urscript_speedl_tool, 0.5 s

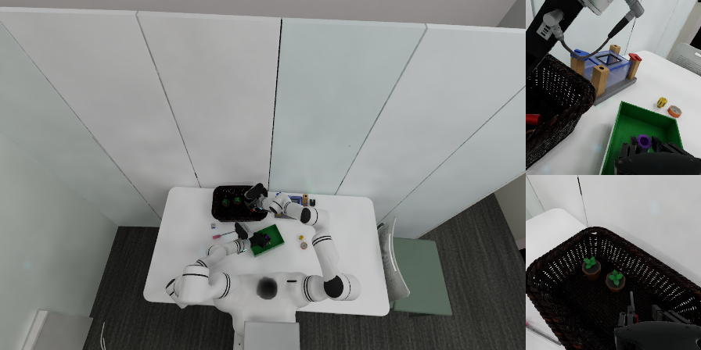R -44 1359 622, -39 82 41, 72 0 69, 26. L 38 1397 438, 71 59 39, 61 -23 -76, 20. Camera 1462, 1 86 50, 100 -1 0

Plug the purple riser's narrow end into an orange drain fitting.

speedl(in_tool([0.000, 0.000, 0.000, 0.00, 0.00, 0.00]), a=5) # right
rq_move(149) # right
speedl(in_tool([-0.005, 0.017, 0.004, 0.26, 0.00, 0.32]), a=5) # left
rq_move(255) # left
